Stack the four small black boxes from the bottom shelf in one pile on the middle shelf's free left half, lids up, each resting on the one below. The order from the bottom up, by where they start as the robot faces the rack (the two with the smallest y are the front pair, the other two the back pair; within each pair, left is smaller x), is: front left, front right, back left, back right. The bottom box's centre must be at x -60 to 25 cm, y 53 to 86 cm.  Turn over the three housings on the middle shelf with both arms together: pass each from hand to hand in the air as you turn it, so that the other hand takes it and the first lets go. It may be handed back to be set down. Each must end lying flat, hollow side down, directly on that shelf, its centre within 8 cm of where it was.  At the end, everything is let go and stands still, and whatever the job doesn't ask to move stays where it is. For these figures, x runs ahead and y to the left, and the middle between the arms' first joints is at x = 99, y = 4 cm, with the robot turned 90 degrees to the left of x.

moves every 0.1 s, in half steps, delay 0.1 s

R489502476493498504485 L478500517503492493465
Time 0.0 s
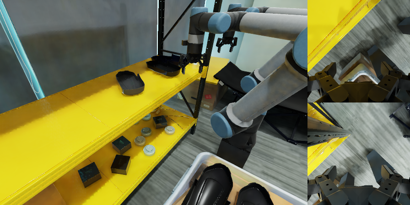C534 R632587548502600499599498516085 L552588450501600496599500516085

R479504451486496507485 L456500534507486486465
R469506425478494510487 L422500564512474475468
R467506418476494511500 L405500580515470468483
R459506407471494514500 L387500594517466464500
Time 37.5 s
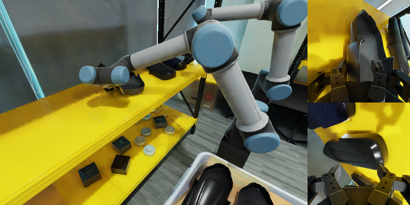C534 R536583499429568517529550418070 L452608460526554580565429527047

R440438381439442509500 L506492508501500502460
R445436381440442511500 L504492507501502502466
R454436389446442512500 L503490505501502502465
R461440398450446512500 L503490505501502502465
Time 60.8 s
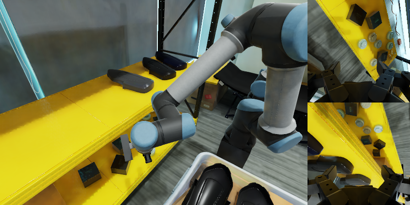C534 R592593502428569493527518405085 L491641368496583556472446579070

R586498546466542492500
R561500534475532495500
R529502514489514498500
R512502507494506499500
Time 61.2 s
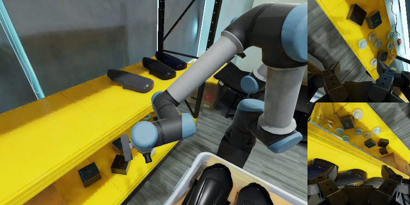C534 R605593509429570497505501400085 L491641368496583556472446579070

hold
hold
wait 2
L502522499503490486500
L502546496507482471500
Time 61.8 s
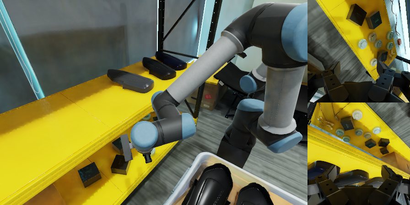C534 R605593509429570496505500400085 L491641368496583556471446579070

L504582492511468447500
L504602492512462435500
L504616492508458425500
L504618492506458426500
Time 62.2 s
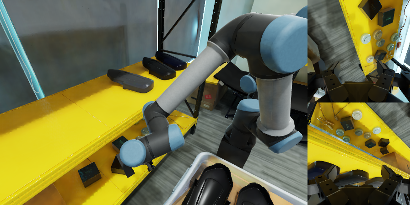C534 R605593509429570496506500400085 L493658367513578562436459565070

L504616492502460424500
L506616494499460423500
L503614498496464421500
L503614501493466421500
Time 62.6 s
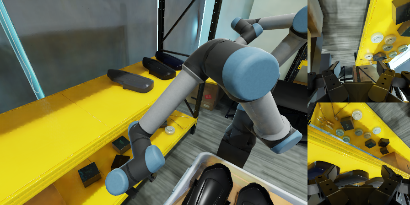C534 R605593509429571496506500400085 L494678366532567567411497546070

L500610507489470418500
L501608512486474418500
L495600518482480418500
L493598522479486418500
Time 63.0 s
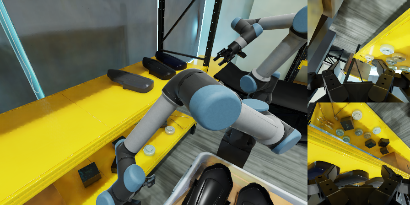C534 R605593509429571496506500400085 L494696367550551570415545528070

L488592532474492418500
L485590539472494418500
L482582548464500421500
L478576553459502424500
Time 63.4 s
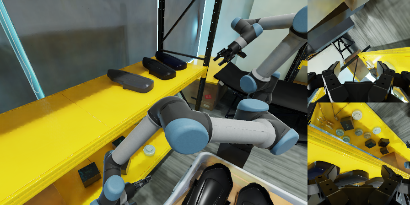C534 R605593509429571496506500400085 L491711372569532565448585513070

L477566563452510428500
L479562569447512432500
L481554575440518439500
L482552577436518444500
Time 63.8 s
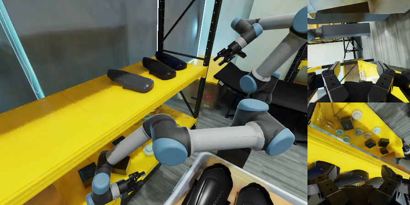C534 R605593509429571496506500400085 L486721383583518552488598485070

L484546578435520452500
L489544577433520458500
L467518555452514486500
L442498536472508509500
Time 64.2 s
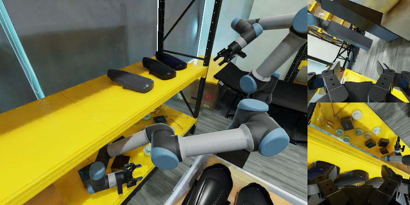C534 R605593509429571496506500400085 L483726395592513537507587451070

L417468517493502529500
L410454512497502536500
L428454507501502531500
L442460507502502525500
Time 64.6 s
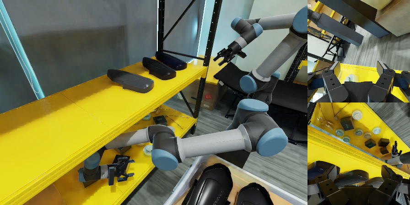C534 R605593509429571496506500400085 L467719398588532534491583445070

L473480506502500513500
L490494507
L499502506
L502506506
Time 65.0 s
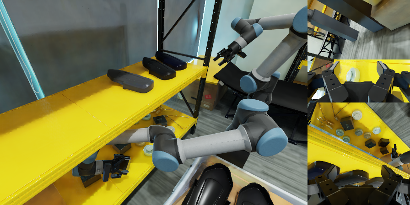C534 R605593509429571496506500400085 L464716398586537535486583446070

L501506504
L501502504
L502504503
hold
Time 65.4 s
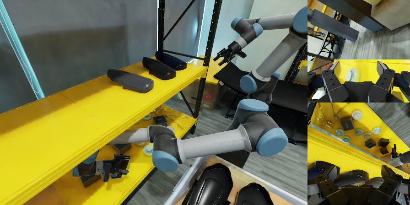C534 R605593509429571496506500400085 L464716398586537535486583446070

L501504502
hold
hold
hold
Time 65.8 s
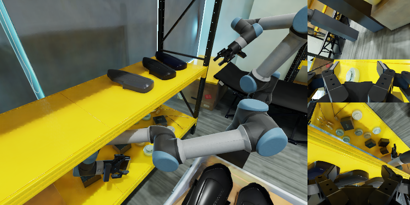C534 R605593509429571496506500400085 L464717399586537534486583446070

L483502518494508509500
L469508537487516516500
L447516564477526530500
L438524577472532538500
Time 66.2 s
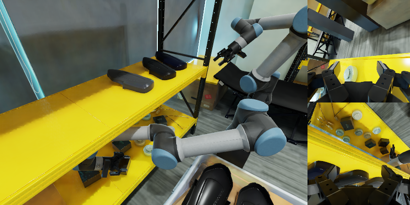C534 R605593509429571496506500400085 L461718403586544527478579443070

L425530589470536549500
L426538590470536552500
L425548589472536552500
L428554587473536549500
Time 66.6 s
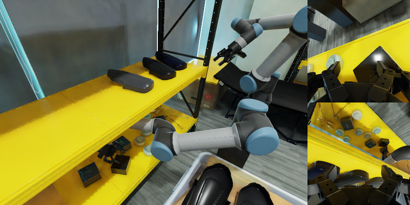C534 R605593509429571496506500400085 L445724421568573496440552439070

L445550568479528540500
L461544553482522531500
L482528524491510516500
L494516509496506505500
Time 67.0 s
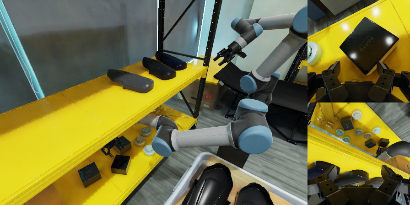C534 R605593509429571496506500400085 L437730432549584478422531445070

L502508496
L504506495
L504506495
L502504496
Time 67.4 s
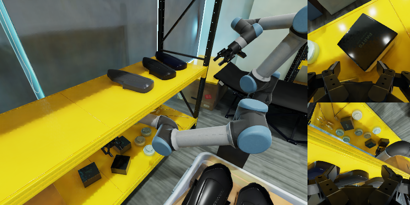C534 R605593509429571496506500400085 L437731432549584478422531445070

L502504496
L501504497
hold
hold
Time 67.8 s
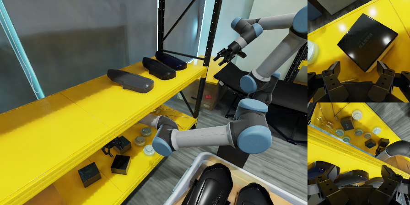C534 R605593509429571496506500400085 L437732432549584478422531445070

hold
hold
L499520498
L500542500
L500560500
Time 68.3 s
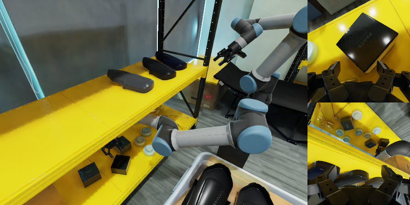C534 R605593509429571496506500400085 L437735431549584478422531445070

L503562501
L506542491
L508518483
L515502461485498503500
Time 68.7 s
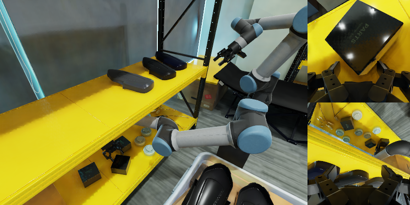C534 R605593509429571496506500400085 L438742430549584478422531445070

L523502444472496504500
L528502426457492504500
L530502422456492503500
L530502420458488499500
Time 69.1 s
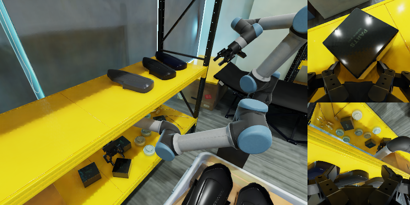C534 R605593509429571496506500400085 L442742418548579462424516437070

L530502420463486498500
L531502417471482496500
L531500417475480495500
L531502417482476495500
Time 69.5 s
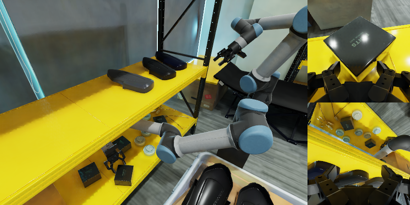C534 R605593509429571496506500400085 L446742405553570453430505429070

L530504420484472494500
L518484445491480497500
L511466469495488496500
L498446494
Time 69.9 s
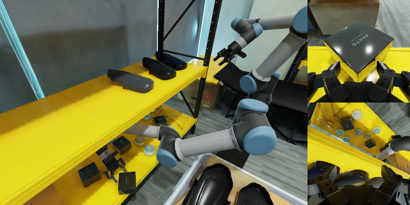C534 R605593509429571496506500400085 L450739393561565455440500420070

L497446499
L493460504
L493478504
L495492503
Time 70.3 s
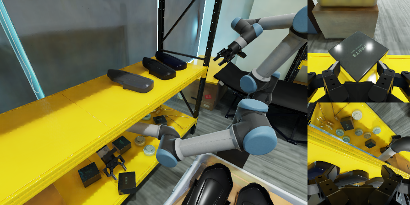C534 R605593509429571496506500400085 L451734392562564455441501419070

L495492503
L495492503
L495492503
L497494502
hold
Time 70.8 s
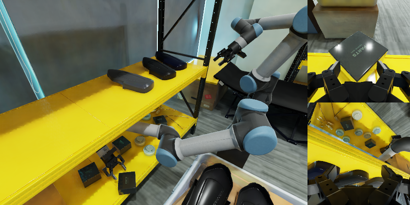C534 R605593509429571496506500400085 L450733392562564455441500419070

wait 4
L508494531502502499500
L515488562502506496500
L530482610508512494500
L538484633510516493500
